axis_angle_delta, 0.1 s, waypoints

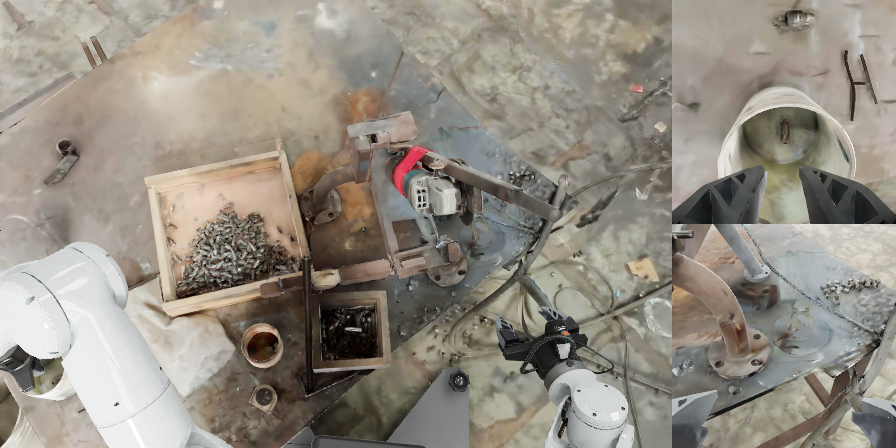R 350 -297 166, 77 25 -59, 28 -96 -4, 79. L 173 593 135, -7 0 -100, -81 -58 6, 18. Camera 64 46 1267, 37 2 -93, 11 -99 2

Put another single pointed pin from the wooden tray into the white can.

left position: 2.2 -1.0 2.1; rotation: 0.90 -0.25 0.37 0.6; gripper: 1.8
